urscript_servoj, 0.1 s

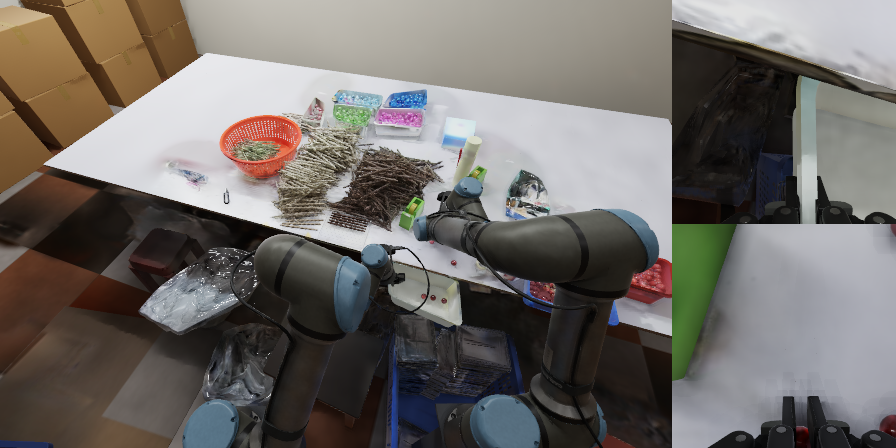R joints -83 -120 -104 -37 96 23, 648 -333 19, 17 10 -98, -26 -96 -14, 12. L joints -118 -132 -109 -10 81 -24, 497 -160 -70, 24 -30 -92, -13 -95 28, 11. Camera -97 31 987, 64 1 -76, -1 -100 -2
servoj([-1.4429, -2.0969, -1.8129, -0.6380, 1.6735, 0.3994]) # right
rq_move(221) # right
servoj([-2.0631, -2.2991, -1.9012, -0.1804, 1.4181, -0.4229]) # left
rq_move(223) # left

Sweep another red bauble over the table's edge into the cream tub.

servoj([-1.4256, -2.0708, -1.8426, -0.6560, 1.6558, 0.4148]) # right
rq_move(219) # right
rq_move(255) # left
